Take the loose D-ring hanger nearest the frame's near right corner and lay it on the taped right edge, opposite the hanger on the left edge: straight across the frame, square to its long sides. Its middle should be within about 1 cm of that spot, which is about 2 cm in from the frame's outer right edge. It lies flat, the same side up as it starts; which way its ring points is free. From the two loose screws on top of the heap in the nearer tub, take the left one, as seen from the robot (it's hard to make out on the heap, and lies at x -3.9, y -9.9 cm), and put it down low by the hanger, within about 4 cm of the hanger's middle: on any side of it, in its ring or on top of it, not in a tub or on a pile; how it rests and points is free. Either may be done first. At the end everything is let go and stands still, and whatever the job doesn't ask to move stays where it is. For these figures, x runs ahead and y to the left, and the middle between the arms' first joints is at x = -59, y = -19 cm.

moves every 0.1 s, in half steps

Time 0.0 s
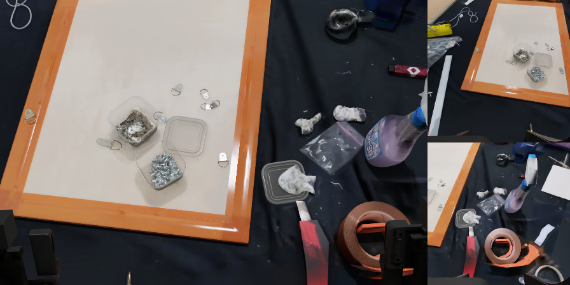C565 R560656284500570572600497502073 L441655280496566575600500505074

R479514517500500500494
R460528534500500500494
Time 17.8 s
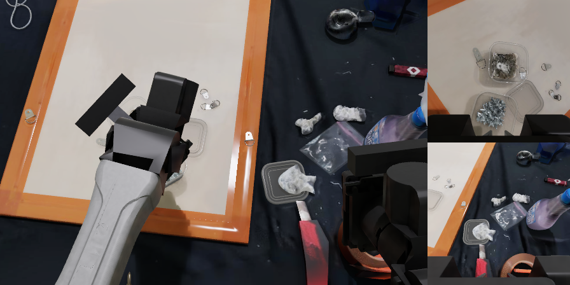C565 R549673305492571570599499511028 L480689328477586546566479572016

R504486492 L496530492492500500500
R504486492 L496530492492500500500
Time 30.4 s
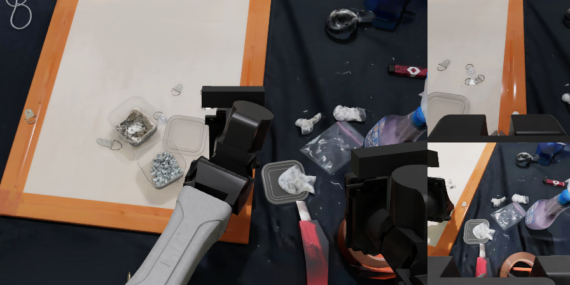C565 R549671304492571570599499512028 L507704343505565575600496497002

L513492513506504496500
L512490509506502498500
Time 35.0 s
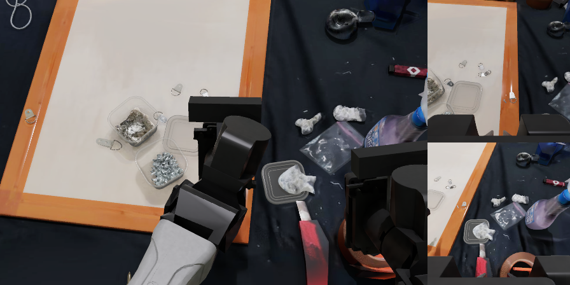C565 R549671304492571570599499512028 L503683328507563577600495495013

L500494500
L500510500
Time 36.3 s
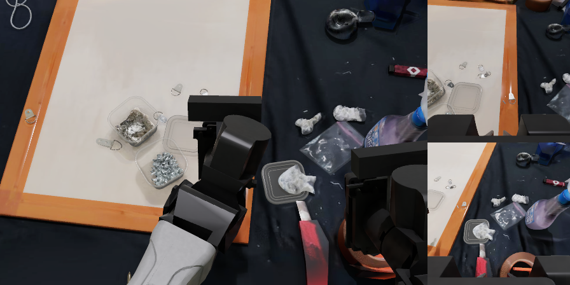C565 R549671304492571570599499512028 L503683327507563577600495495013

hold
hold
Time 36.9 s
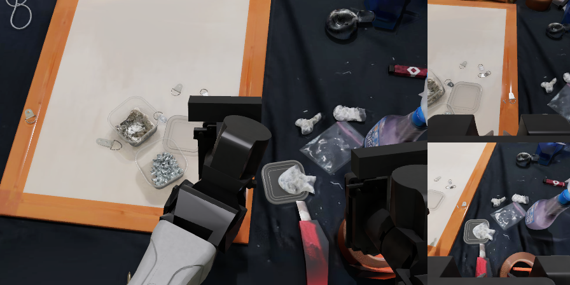C565 R549671304492571570599499512028 L503684327507563577600495495013

hold
hold
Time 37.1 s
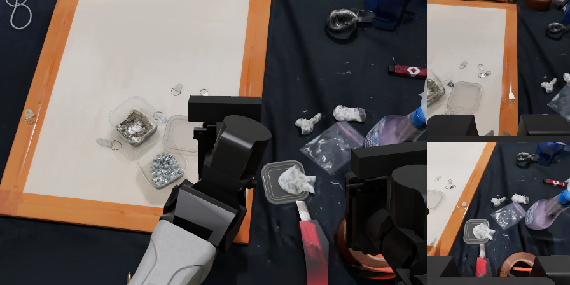C565 R549671304492571570599499512028 L503684327507563577600495495013

hold
hold
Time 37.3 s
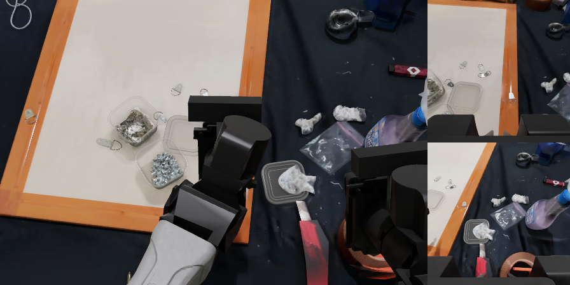C565 R549671304492571570599499512028 L503684327507563577600495495013

hold
hold
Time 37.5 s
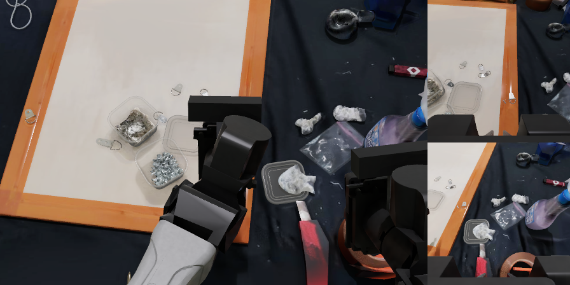C565 R549671304492571570599499512028 L503684327507563577600495495013

done
